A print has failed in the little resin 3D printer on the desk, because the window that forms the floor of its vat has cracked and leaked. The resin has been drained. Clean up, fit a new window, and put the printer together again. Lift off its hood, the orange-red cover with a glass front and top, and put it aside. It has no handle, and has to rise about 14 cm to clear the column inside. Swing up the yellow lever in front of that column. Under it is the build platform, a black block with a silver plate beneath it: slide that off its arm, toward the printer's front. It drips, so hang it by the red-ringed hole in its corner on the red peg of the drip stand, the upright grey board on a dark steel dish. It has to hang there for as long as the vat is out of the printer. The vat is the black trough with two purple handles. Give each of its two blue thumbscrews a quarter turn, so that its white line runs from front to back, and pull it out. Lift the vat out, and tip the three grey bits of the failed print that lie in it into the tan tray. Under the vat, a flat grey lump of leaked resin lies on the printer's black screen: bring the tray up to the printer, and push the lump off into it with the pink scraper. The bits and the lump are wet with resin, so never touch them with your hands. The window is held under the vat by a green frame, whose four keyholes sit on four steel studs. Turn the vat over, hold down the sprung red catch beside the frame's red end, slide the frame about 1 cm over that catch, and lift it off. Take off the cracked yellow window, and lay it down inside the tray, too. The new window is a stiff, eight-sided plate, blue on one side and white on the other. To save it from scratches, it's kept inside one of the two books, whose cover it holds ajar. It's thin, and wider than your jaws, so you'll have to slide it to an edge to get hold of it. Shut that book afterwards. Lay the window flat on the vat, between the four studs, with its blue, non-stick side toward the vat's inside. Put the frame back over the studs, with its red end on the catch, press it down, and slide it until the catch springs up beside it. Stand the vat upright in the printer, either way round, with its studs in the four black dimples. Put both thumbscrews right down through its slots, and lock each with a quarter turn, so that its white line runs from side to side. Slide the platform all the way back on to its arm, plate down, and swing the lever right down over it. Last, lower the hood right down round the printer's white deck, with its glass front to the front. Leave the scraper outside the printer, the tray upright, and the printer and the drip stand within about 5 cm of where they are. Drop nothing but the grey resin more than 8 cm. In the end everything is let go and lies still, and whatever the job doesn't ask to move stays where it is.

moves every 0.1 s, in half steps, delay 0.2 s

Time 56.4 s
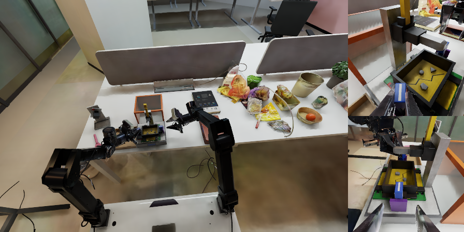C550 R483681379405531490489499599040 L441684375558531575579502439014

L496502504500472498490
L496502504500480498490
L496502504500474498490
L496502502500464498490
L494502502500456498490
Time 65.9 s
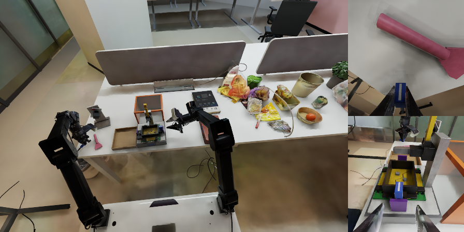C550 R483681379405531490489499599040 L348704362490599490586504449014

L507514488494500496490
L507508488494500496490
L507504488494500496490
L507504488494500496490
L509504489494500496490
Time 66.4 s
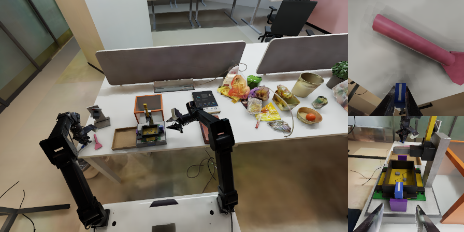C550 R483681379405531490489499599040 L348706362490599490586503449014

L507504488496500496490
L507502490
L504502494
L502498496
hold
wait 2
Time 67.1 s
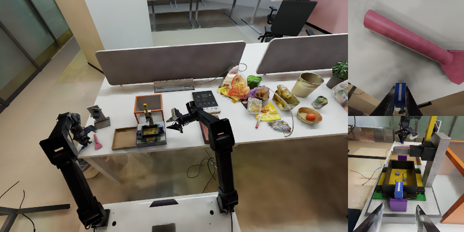C550 R483681379405531490489499599040 L349707360491599488586501449014

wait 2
R482504497 L500498502500500500521
R464510494 L500498502500500500521
R456510493 L502470500500500500516
R462508497500502498500 L506442498500502498500
R476508502 L506444498
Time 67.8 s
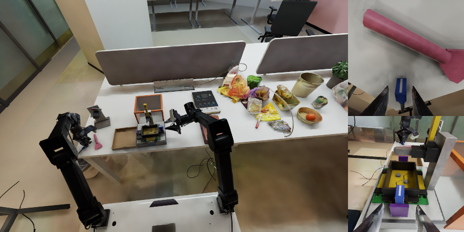C550 R478682378405530489488499599040 L349705360492599488586501449033

R474510502 L530454502509508489500
R468514500 L554462506515512479500
R476512500 L569468511522516471500
R490510501 L573476515524518470500
R500506504 L573484517526520470500
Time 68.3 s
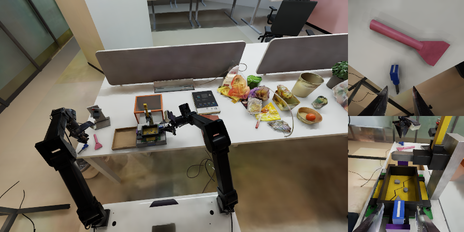C550 R471684377405531489488499599040 L357693360502600496582496444033

R502506504 L571484519526518470500
R502504506 L571480519528518470500
R502504506 L573480519528518468500
R502504504 L575480519528520468500
L575480519528520468500
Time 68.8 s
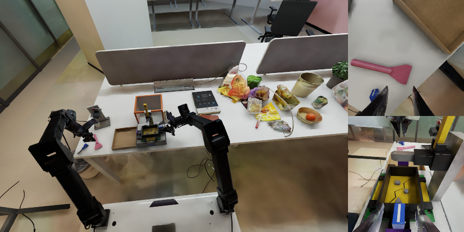C550 R471684377406531490489499599040 L373689362527595513572489432033

L575480517528520468500
L573478517528518468500
L573476517528518468500
L575474517528518468500
L577474517528518466500
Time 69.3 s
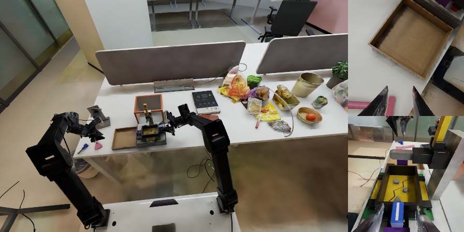C550 R471684378406531490489499599040 L389684364551582525559488420033

L575474517528518466500
L573474515528518466500
L573472515530518466500
L549478511522512477500
L543480511519512481500
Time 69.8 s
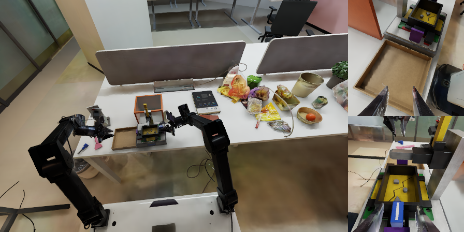C550 R471684378406531490489499599040 L406680366573561531545491411033

L544480509517512479500
L546482509518512477500
L532486506513508483500
L526490506511506487500
L526490506509506487500
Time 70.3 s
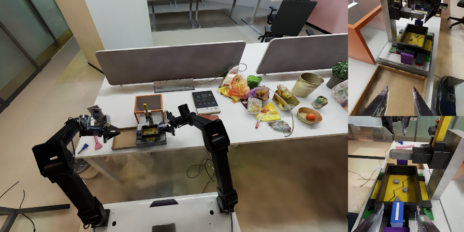C550 R471684378406531490489499599040 L415676367582547531537496407033

L526488506509506487500
L524488506509506487500
L520490505509504489500
L520490505509504489500
L520490505507504488500
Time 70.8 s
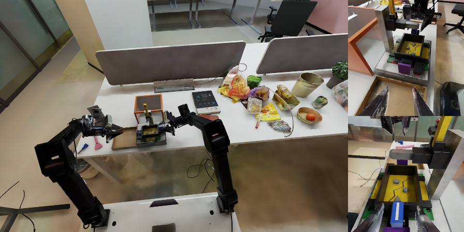C550 R471684378406531490489499599040 L419675368586540531534499406033

L518488503507504488500
L512490503505502492500
L508492503502502494500
L506494502
L504494502
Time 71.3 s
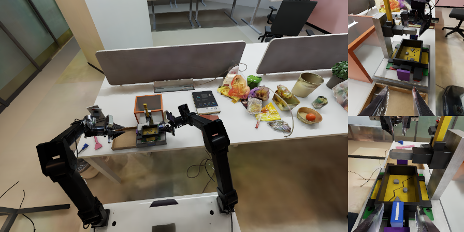C550 R471684378406531490489499599040 L421675368588536531532502405033

L504494502
L504494502
L504498502
hold
hold
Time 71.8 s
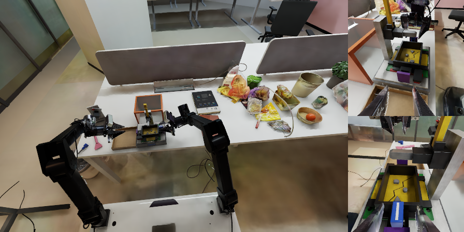C550 R471684378406531490489499599040 L422674369589534530532501405033

hold
hold
hold
R500500500500500500460
R500500500500500500460
R500500500500500500475
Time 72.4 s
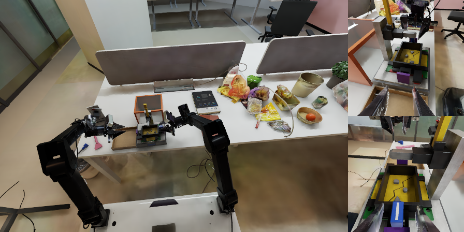C550 R471684378406531490489499599025 L422674369589534530532501405033

R500500500500500500487
R500500500500500500487
R500500500500500500487
R500500502500516500490
R500500502498532502490
R498500506498544500490
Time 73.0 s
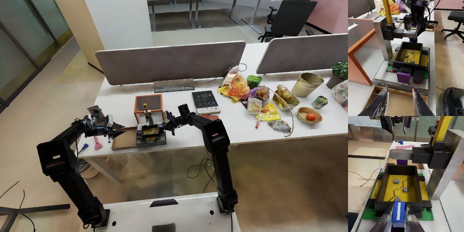C550 R472684378405530492491499600013 L422674369589534530532501405033

R497500510496548500490
R497500510496548500490
R499500510498548500490
R499500508498548502490
R499500508498548502490
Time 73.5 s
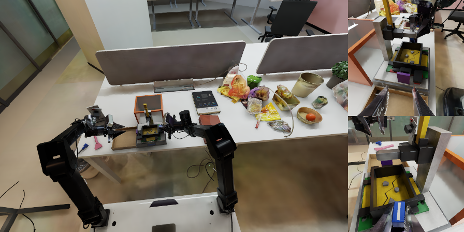C550 R472684378408531525526499597013 L422674369589534530532501405033

R501500508498548502490
R504502506498548500490
R504502506498548500490
R504502504498548502490
R504502504498536502490
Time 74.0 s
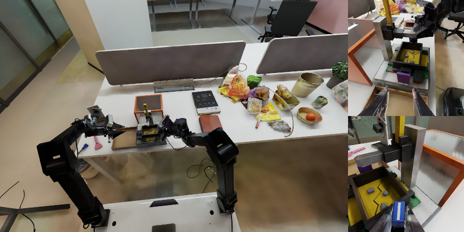C550 R472684379423531556559499581013 L422674369589534530532501405033

R504502502498524502490
R504502500498522500490
R504502498498524500490
R504502498498532500490
R504502498498540502490
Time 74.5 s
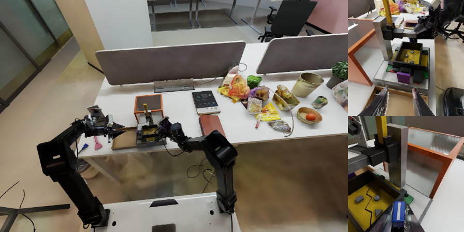C550 R472684380438531572576499565014 L422674369589534530532501405033

R506502498498546502490
R506502500498546502490
R506502502498546502490
R506502502498546502490
R506502500500546502490
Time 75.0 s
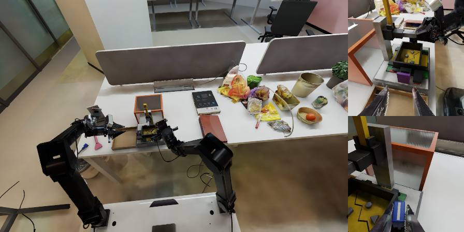C550 R473684380465531589593499537014 L422674369589534530532501405033

R506502498500546502490
R506502498500528502490
R504502498498512502490
hold
hold
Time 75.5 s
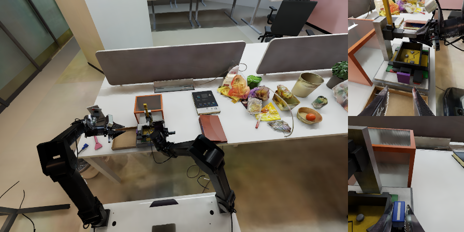C550 R473684381489531595599500511014 L422674369589534530532501405033

hold
hold
hold
R502502496502500498490
R502502494504500500490
R504498498
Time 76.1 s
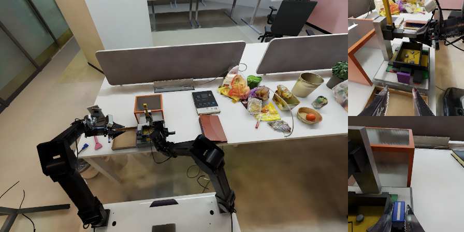C550 R474684380490531595599500510014 L422674369589534530532501405033

R504496500
R504492500
R504486500
R504486500
R502480502
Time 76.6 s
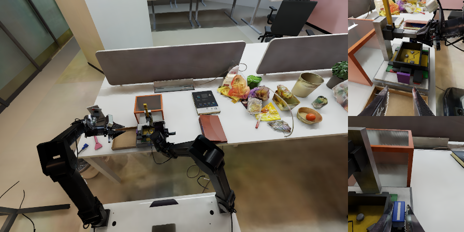C550 R474684380490530595599500510014 L422674369589534530532501405033

R502476502500500500490
R502474502
R502474502
R504474502
R504476502
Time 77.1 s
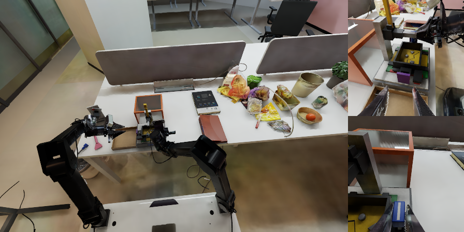C550 R474682380490531594599499511014 L422674369589534530532501405033

R502474502
R502472502
R502474502
R502474502
R502474502
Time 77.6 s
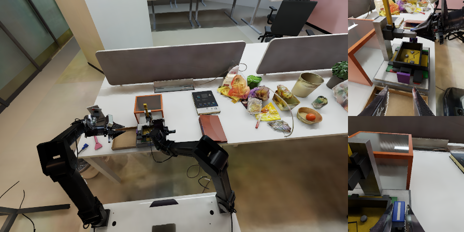C550 R474679379490531594599499511014 L422674369589534530532501405033

R502472502
R502478502
R502484502
R502486502
R502486502
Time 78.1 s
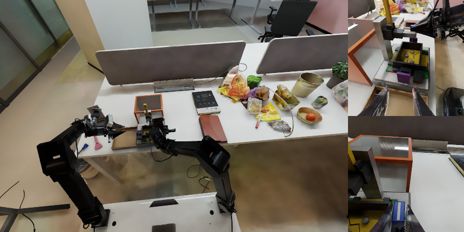C550 R474677379490532594599499511014 L422674369589534530532501405033

R502486502
R502488502
R502492502
R500496502
hold
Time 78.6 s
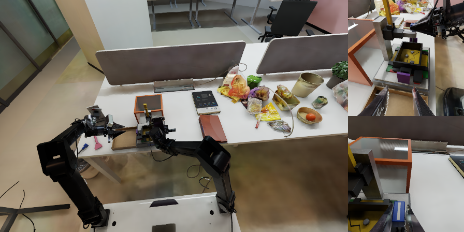C550 R474676379490531595599500511014 L422674369589534530532501405033

hold
hold
hold
R502472502498502500490
R504442504
R511446491488504503490
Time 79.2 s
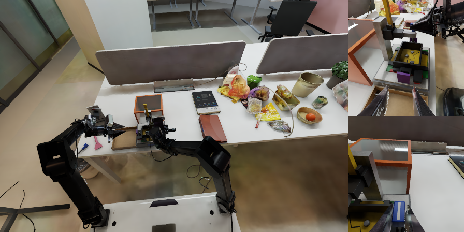C550 R474674380490531595599500511014 L422674369589534530532501405033

R516472477478506505490
R524498468466510504490
R528504464460514505490
R530508466457516509490
R532516466455516509490
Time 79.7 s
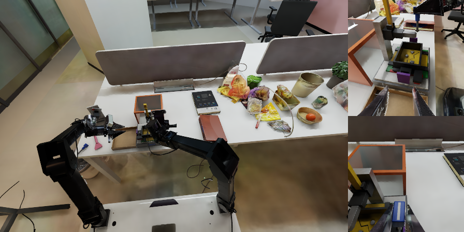C550 R478663377495544590600505503014 L422674369589534530532501405033

R532528472455514509490
R532534476455516509490
R529544482455516507490
R529550486455516507490
R527556490455514507490
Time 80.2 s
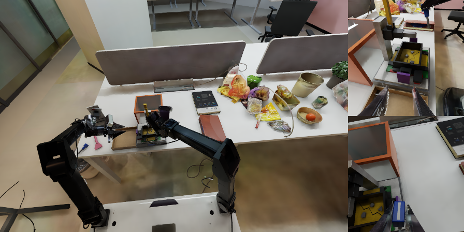C550 R484664373500569573598513487014 L422674369589534530532501405033

R527558492457514507490
R526562494457516507490
R524562494455516509490
R524564496455516509490
R524562494455514509490
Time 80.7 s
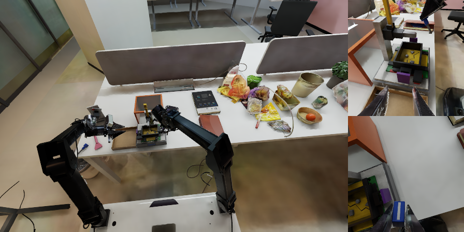C550 R490675374502587549595514471014 L422674369589534530532501405033

R526562494455514507490
R525560492455516509490
R525560492455516509490
R525558492455516509490
R525558490455514509490
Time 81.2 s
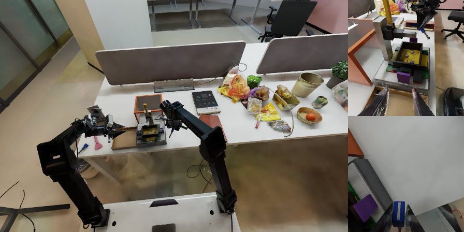C550 R496688376498598520589511455014 L422674369589534530532501405033

R525556488455514509490
R515536483468510506490
R509532481474506502490
R503532484478506503490
R507540484478506503490
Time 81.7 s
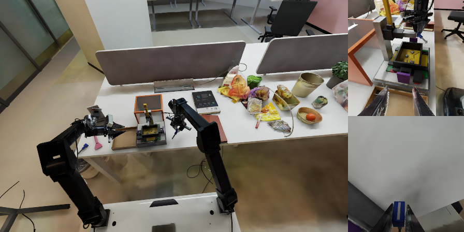C550 R500697378493600498584505445014 L422674369589534530532501405033

R511534485480506503490
R505518484486504501490
R501516484490502501490
R499518484490500499490
R497522484492500499490
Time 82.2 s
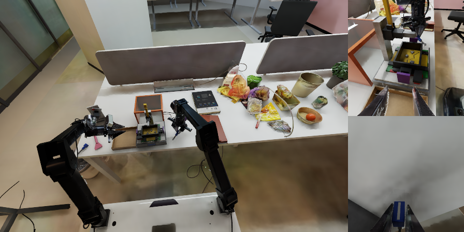C550 R502703378492599491582502442014 L422674369589534530532501405033

R499522484492500499490
R499522484492500501490
R497516484492500501490
R497510484492500501490
R499506486492502499490
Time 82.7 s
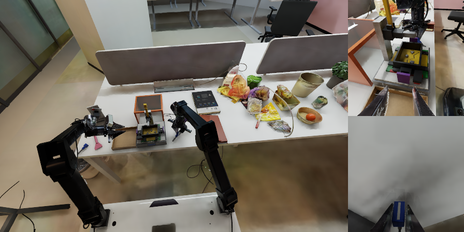C550 R501706378492599491582501442014 L422674369589534530532501405033

R499506484492502499490
R501506484492500499490
R501506482492500499490
R501504486494500500490
R501504490
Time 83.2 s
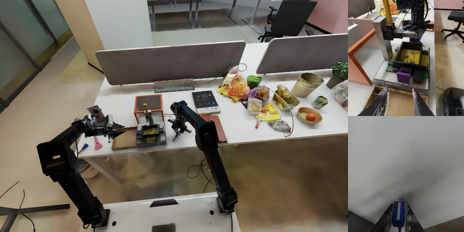C550 R501707377491599490582501442014 L422674369589534530532501405033

R498500496
hold
hold
hold
hold
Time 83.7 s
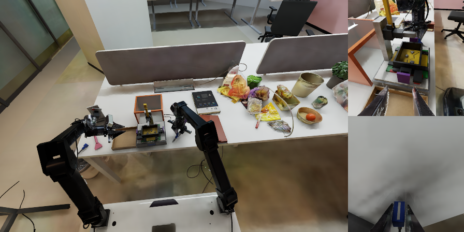C550 R501707376491599488582500442014 L422674369589534530532501405033

R500500500500500500521 L524500496498484500489
R500500500500500500521 L547500491496468500489
R502472500500500500516 L554492500500462504493
R502440500502498502500 L545490511500458504500
R504442498 L527494512498466502500
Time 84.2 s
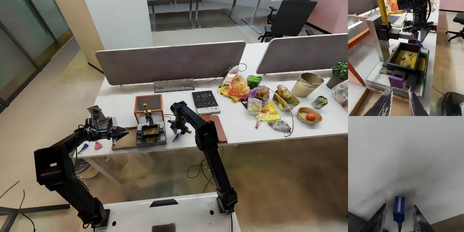C550 R501706376491599488582500442033 L431674365585535540543500410023

R506452496508486507500 L531494510498462502500
R506456498515476513500 L542494503498458502500
R504460504523468518500 L552492501498454502500
R501470510527466522500 L548490505500450502500
R501478510527466522500 L544492505500448502500
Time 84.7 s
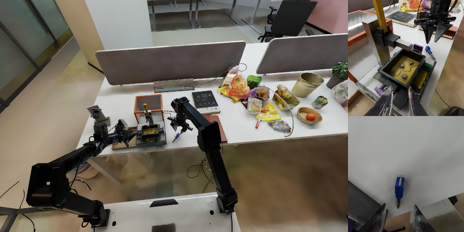C550 R502695375486599493587509452033 L443675363571539559565498424023

R499478510527466522500 L544490505500448500500
R499476512529464520500 L542492507500448500500
R497476512529464520500 L542494509500448500500
R497476510529464522500 L539498513500448500500
R499476510529464522500 L539500517500448500500
